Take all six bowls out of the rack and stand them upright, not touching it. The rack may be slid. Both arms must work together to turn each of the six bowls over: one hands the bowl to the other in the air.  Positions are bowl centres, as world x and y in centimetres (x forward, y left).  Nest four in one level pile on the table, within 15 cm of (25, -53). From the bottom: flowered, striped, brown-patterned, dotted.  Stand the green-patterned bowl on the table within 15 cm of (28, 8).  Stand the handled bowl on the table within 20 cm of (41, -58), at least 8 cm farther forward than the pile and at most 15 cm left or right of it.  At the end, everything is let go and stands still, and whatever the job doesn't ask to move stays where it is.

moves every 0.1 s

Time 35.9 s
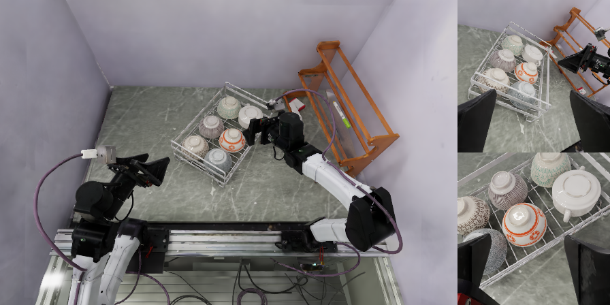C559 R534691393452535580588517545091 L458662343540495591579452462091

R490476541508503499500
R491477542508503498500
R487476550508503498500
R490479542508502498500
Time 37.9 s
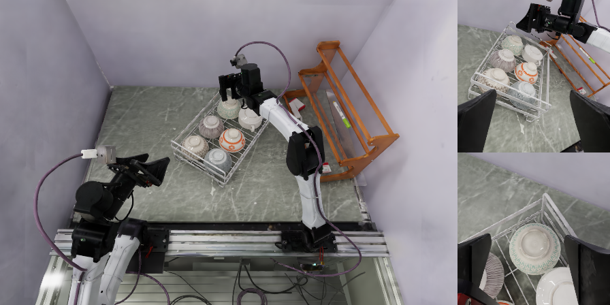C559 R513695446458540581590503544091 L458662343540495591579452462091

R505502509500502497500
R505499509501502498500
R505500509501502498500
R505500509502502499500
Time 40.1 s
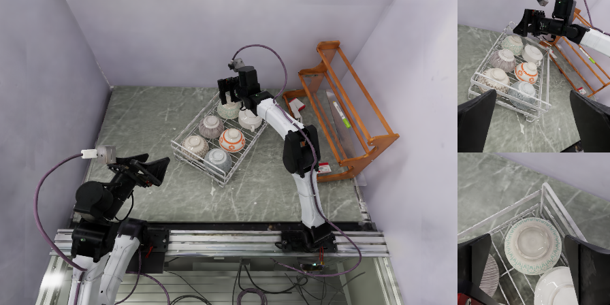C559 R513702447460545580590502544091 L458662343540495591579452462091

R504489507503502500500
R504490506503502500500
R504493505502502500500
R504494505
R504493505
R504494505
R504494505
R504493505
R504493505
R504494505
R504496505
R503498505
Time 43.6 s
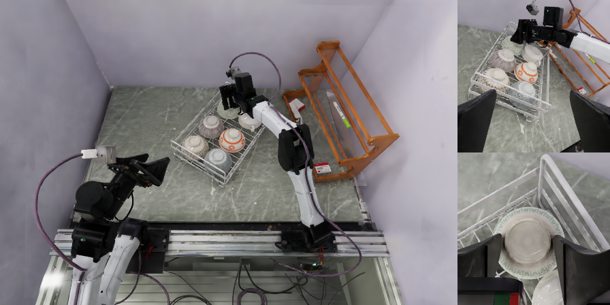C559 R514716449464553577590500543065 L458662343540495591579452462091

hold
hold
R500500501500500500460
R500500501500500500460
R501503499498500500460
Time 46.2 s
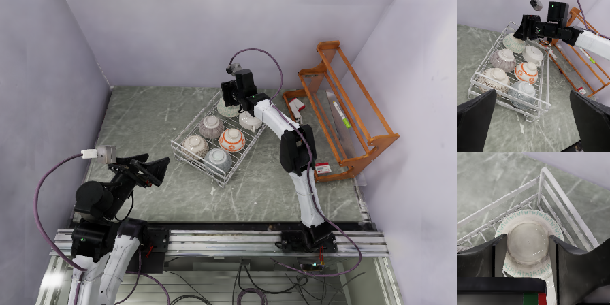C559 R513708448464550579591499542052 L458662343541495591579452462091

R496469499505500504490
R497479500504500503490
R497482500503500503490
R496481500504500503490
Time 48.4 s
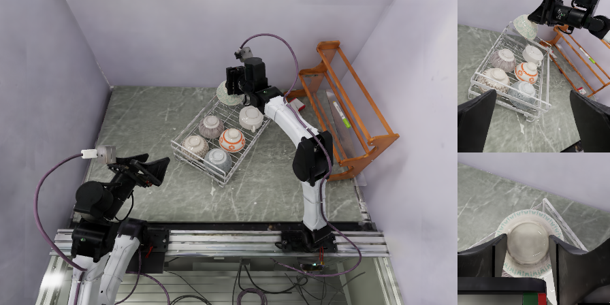C559 R515680438461536584592509539052 L458662343541495591579452462091

R499482466493505527490 L501500501499501499500
R498483465492505529490 L503500503498502499500
R496484465492505531490 L509499508494505496500
R495484465492505531490 L513498514490508493500
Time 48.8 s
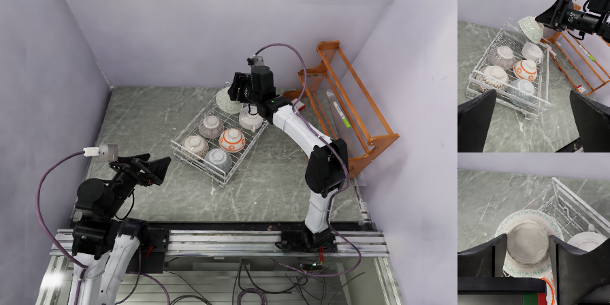C559 R518679426460536584590532529052 L459664344543499590578450463091

R494484465492505532490 L518494519487511490491
R494484465492504532490 L521486520487513487491
R494484465491504533490 L525477518489514485488
R494485466491504533490 L527471516491516484494
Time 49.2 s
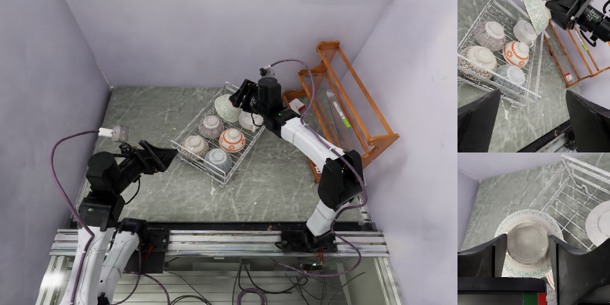C559 R519678414458534584581557518052 L464668353552515584569435469080

R494486466491504533490 L526470517491515484490
R494487465491503532490 L526470517491516484494
R494488465490503532490 L525471518490515484490
R495488465490504532490 L525471517490516483494
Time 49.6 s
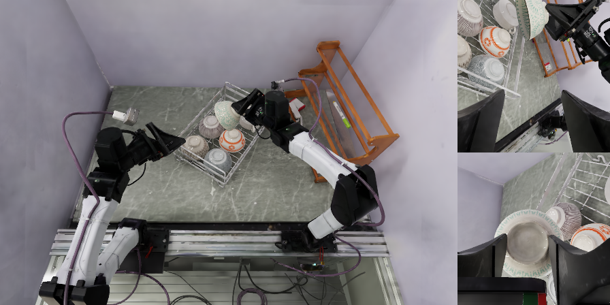C559 R520677403455531584564577506052 L472667360564523573556421475069

R495488465489504532490 L525471517490515483490
R496489465489504532490 L526471517490516483494
R496489466489504532490 L525469516490516483491
R498491468489505532490 L526468516491516483494
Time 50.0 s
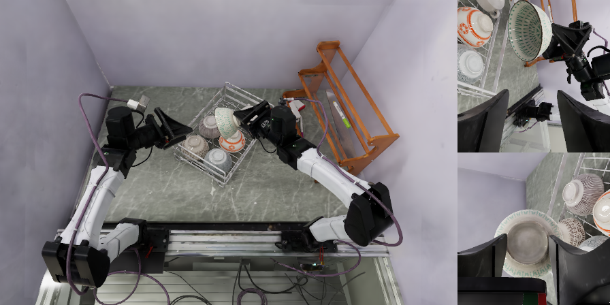C559 R520675390451527583541591495052 L478666369575526560541410487059

R499492470489506530490 L527470514491515484492
R499492475490506528490 L527472510493514486495
R499492482491506523490 L524472505496512488500
R499493489493505519490 L521473501500509491500
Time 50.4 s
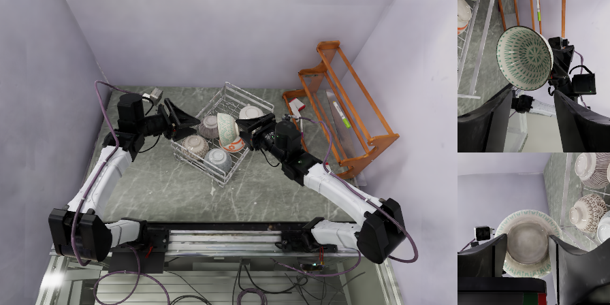C559 R520673379449523583519597485052 L486665374584525549530405496053

R499496495495504515490 L518474499502507493500
R499499497496504512490 L516475498504505495500
R499501498496503510490 L514476499504504496500
R498500498497502509490 L512478500504503496500
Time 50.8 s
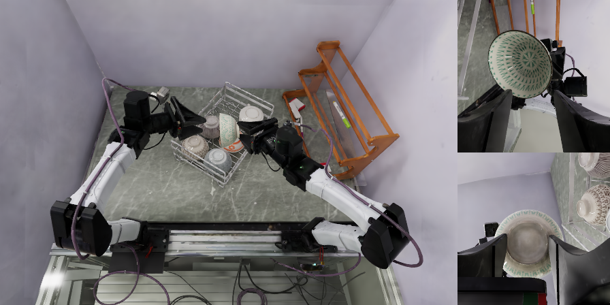C559 R521673377449522583509598480052 L490664373587523545527404498053

R498498499498502508490 L510480501504502497500
R498499499498502507490 L509481501505501497500
R497499499499502506490 L509481502505501498500
R497500501499501505490 L507481502506500498500
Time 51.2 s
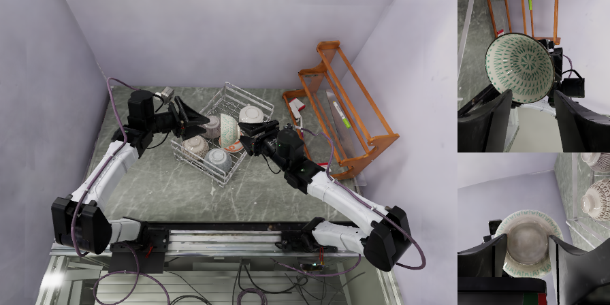C559 R521672375450521584505598479052 L493663373588522542525403498053

R497501503499501504490 L504481503506499498500
R497501504500501503490 L502482502506499498500
R497501504 L501482502506499498500
R497501504 L501483501506499498500
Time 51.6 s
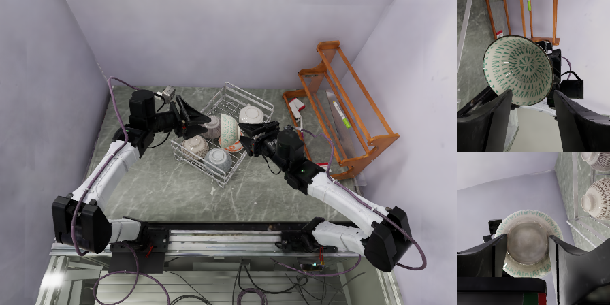C559 R521672375450521584504597478052 L494663373588522543525403498053

R497501504 L501483501505499498500
R496500504 L500484501505500499500
R496500504 L500484501505500499500
R496500504 L500484500505500499500
R496500504 L500484500505500499500
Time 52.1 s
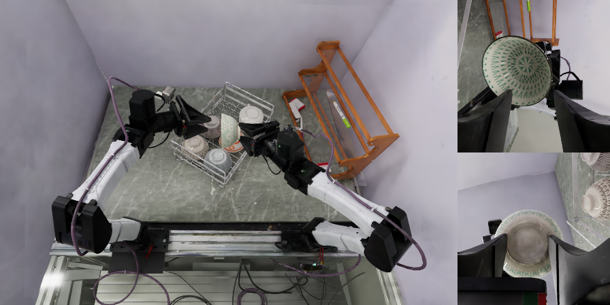C559 R521672375450521584503598478052 L494663374588522543525403498053

R496500504 L500484500505500499500
R496501504 L500484500505500499500
R497503503 L500484500505500499500
R498506503 L500486500505500499500
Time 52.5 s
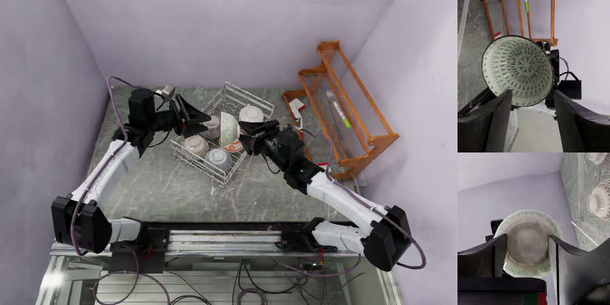C559 R521671375450518585501598480052 L494661374588520543524403496053

R499506502 L500490500504500499500
R498506502 L500495499
R498506502 L500496499
R499506502 L500496499
R499506502 L500496499
R499506502 L500496499
R499506502 L500496499
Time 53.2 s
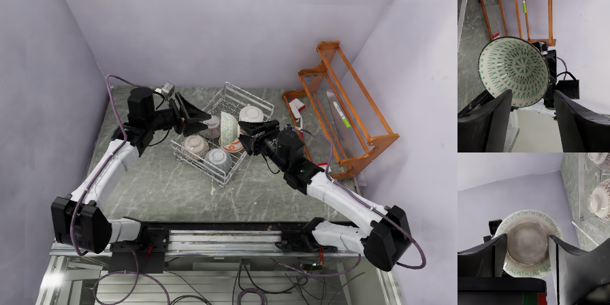C559 R521671375450518585501598480052 L494660374588520544524403495053

R499506502 L500497499
R499506502 L500497499
R499506502 L500498499
R499506502 L500498499
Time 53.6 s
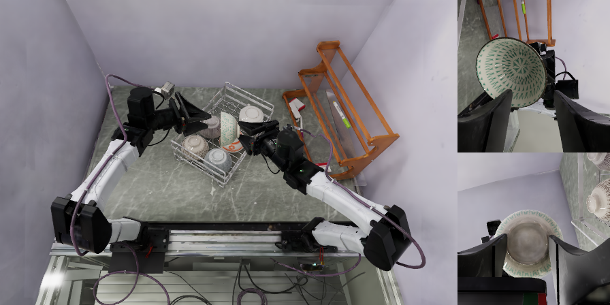C559 R520671376450518584501598479052 L494659374588519544524403494053

R499505501 L500499498
R500503501 L500499498
R500501500 L500499498
L500499498
hold
L503499499
L505499499
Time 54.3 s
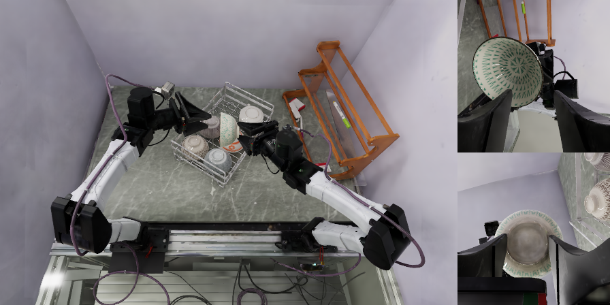C559 R520672376450519584501598479052 L494659374588519544524403494053

L515499500500500500493
L523499501500500500493
L530500503499500500491
L532501507499499500495
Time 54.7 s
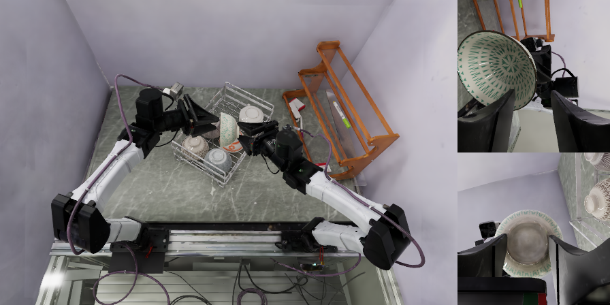C559 R520672376450519584501598479052 L502658371590518541524403491044

L524503511499497500495
L515503512499496500500
L506502511499496500500
L502500510499497499500
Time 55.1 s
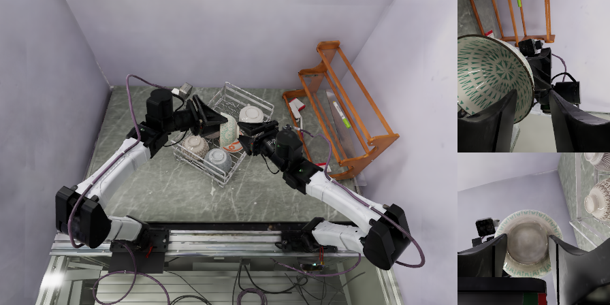C559 R520672376450519584501598479052 L507659372589519541524403492041

L501501508499498500460
L501501507499498500460
L501502507499499500473
L501501506
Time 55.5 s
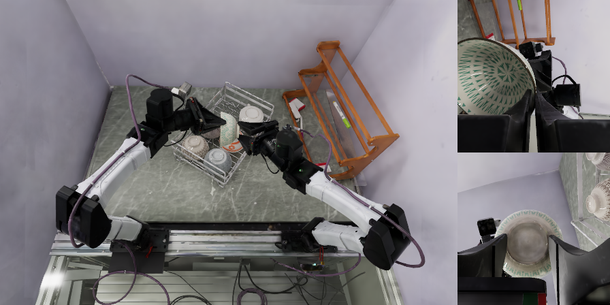C559 R520672376450519585500598479052 L507659373589518542524403492005

L501501506
L501501506
R500501500500500499518 L501501506
R500501499500499499518 L501501505
R499501499500499499518 L500501504
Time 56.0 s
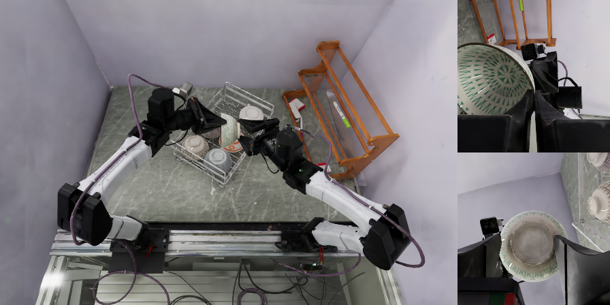C559 R521671376451518585500598479068 L508660374588520542525403493005

R499503498 L500498501
R499502498 L499496499
R499503498 L500496498
R499503498 L500496499
R502503498499498499506 L496493498
R505503498499498499506 L493492498
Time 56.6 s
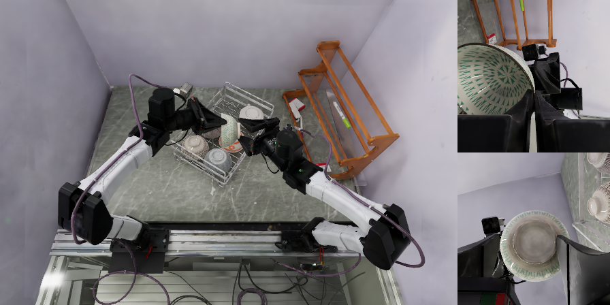C559 R521671377451518585500598480073 L508661374588520542525403494005

R515502496500496498517 L480490496501500503497
R523503493500493497513 L468488494501500507497
R532502490502489495512 L456493490501500513497
R532506486502486492500 L451499483503501518497
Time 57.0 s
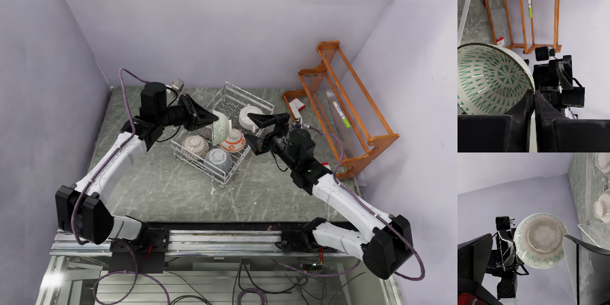C559 R529666377449512585498599485089 L499660378584527546531405498005

R521513484500485491500 L462503476502504517497
R517518480498481490500 L463510471501506519497
R516520479498479489500 L462514470500506521497
R516520481497481490500 L465513472500506519497
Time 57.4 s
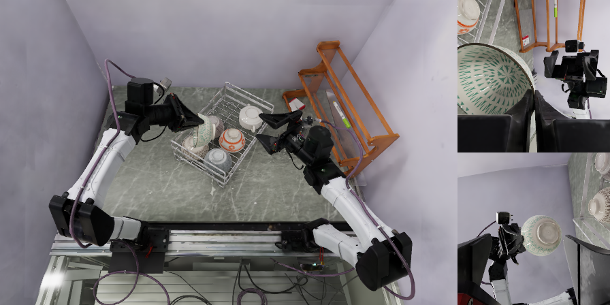C559 R537665375441511580504599490090 L488663375578542546548412499005

R518516479499481490500 L461514473500505520497
R516512475499478491500 L460516473500505522497
R514510476499480492500 L464515476500504520497
R518505477501480493500 L460518476499503522497
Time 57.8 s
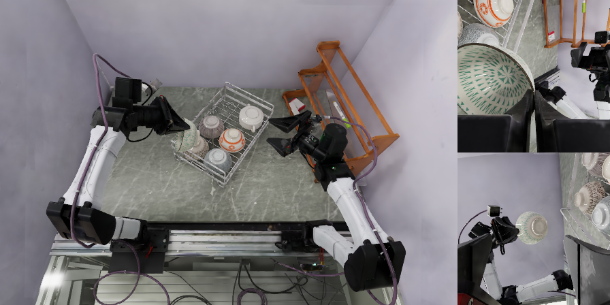C559 R545667372432514573511599492090 L477666371570555546563422498005

R517500475502478493500 L458521476498503523497
R515498478502480494500 L462520478497503520497
R519499479501480495500 L460520478497503521497
R518500476501478495500 L459522478497503523497
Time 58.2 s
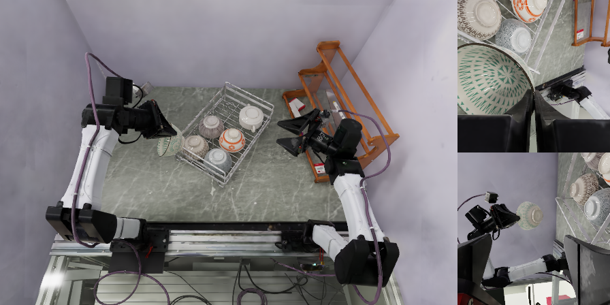C559 R552665369424514563518598500090 L466670368558568546577436499005

R516501477499480496500 L464519479497503520497
R517500477500482497500 L460520479496503522497
R514501475499481497500 L458520479496503522497
R511502476498483499500 L462517480497503520497
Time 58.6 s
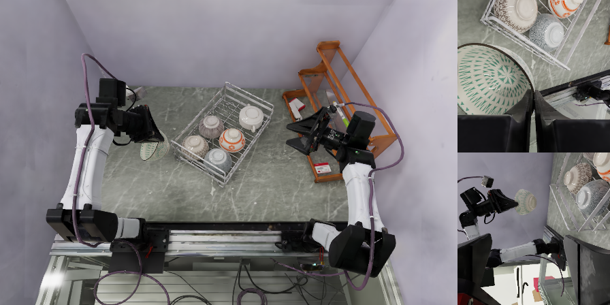C559 R558664367418517554524597507090 L455675366543578545588452500005

R508502479497486500500 L459519479496503521497
R502503478496489502500 L458520478496503523497
R500501479496491504500 L463518478496503520497
R499498483496494504500 L464525478496502522497
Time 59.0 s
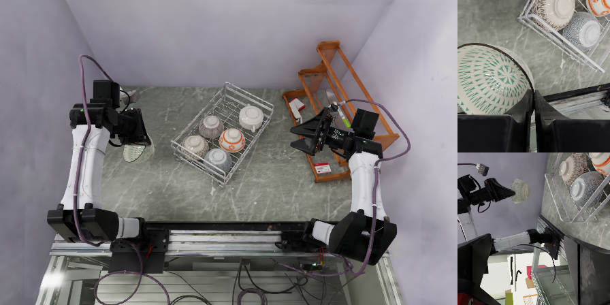C559 R560666365414519548527596510090 L445679365528585545595469500005

R499496486495495505500 L465533478495502523497
R498495488495496505500 L472531479495502519497
R498494489495496506500 L478535487496502519497
R498494489495497506500 L484539495498502518497
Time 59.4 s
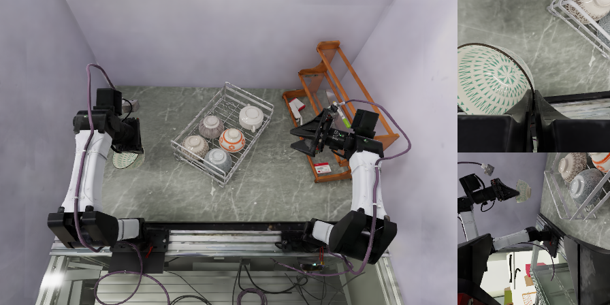C559 R560666364414520547528596510090 L438688362513590541599485502005

R498494490495497506500 L488543497499502518497
R499494490495497506500 L490546498499502518497
R499494490495497506500 L490545501501501518497
R498494490495497506500 L489544503502500518497
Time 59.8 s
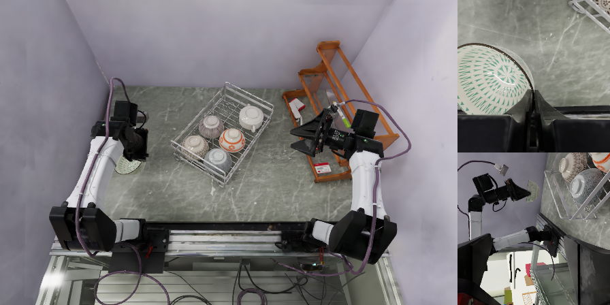C559 R560666364414520547527596510090 L437700362503592539600497499005

R498494490495497506500 L490530501502499514497
R498494490495497506500 L489525501502498513497
R498494490495497506500 L489522502502498512497
R498494490495497506500 L490526499500498512497
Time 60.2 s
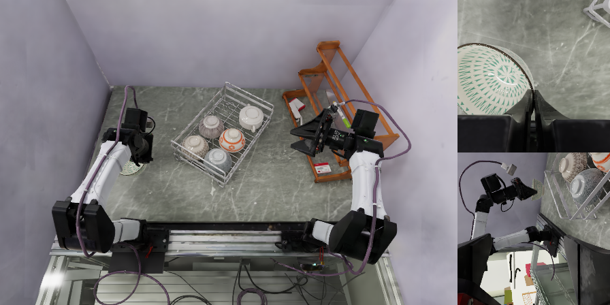C559 R560666364414520547527596510090 L436709364492591542600509499005

R498494490495497506500 L491527495498498511497
R499495491495497505500 L491524495498498510497
R499496493496498504500 L491522495498498509497
R499498495497499502500 L491517493497499508497
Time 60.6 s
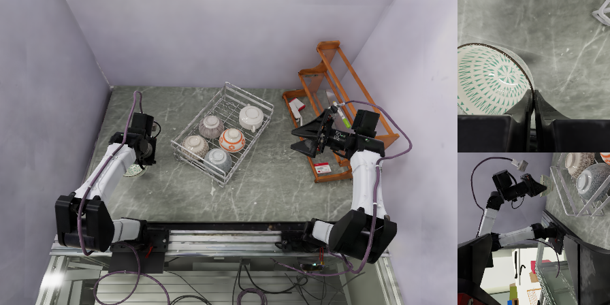C559 R560664363412517545524597509090 L436714365487590542599514500005

R499500496497499501500 L491516492497499508497
R499500497 L491516491496499508497
R499500497 L491518490496499508497
L491519489495499508497
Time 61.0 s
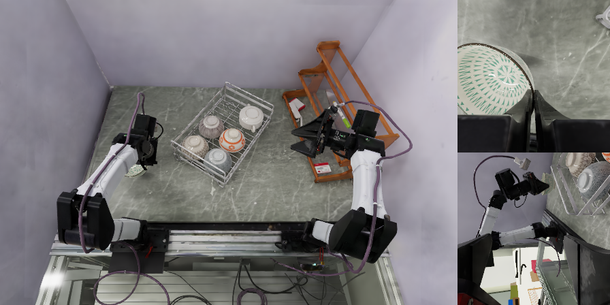C559 R560664362412517544523597509090 L435717366485589543599517500005

L491517489496499507497
L492513489496499507497
L492511489496499506497
L492510488496499506497
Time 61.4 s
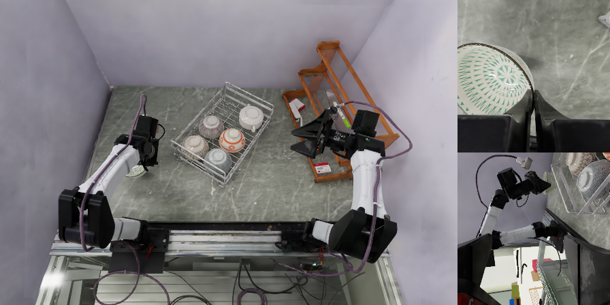C559 R560664362412518544523597508090 L435718367483589543598518500005

L491510488495500505497
L491509487495500505497
L491509487495500505497
L492509486495500505497
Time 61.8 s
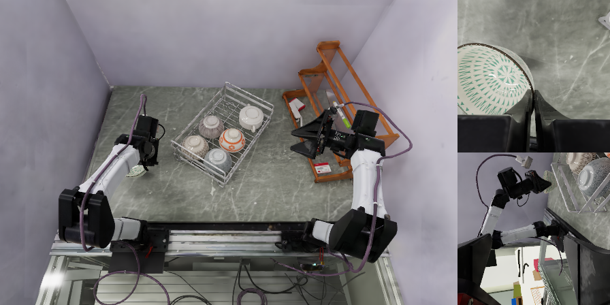C559 R560664362412518544523597506090 L435718367483589543598518501005

L492509487495500505497
L492509486495500505497
L492509486495500505497
L492510486495500505497
L491509486495500505497
L491509486495500505497
L491509486495500505497
L492509486495500505497
L492509486495500505497
L492508488496500505497
L493506489496500505497
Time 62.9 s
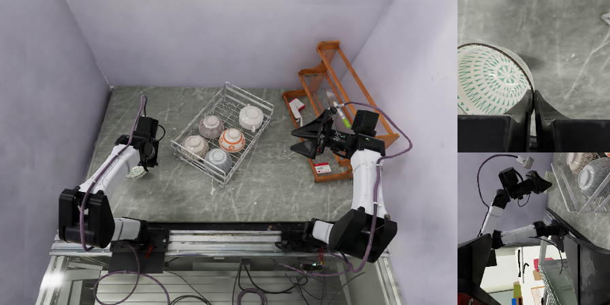C559 R560664362412518543523597506090 L435719366482589542598519501005

L493506490496500504497
L493506490496500504497
L494506490496500504497
L494506490496500504497
L494506490496500504497
L494506490496500504497
L494506490496500504497
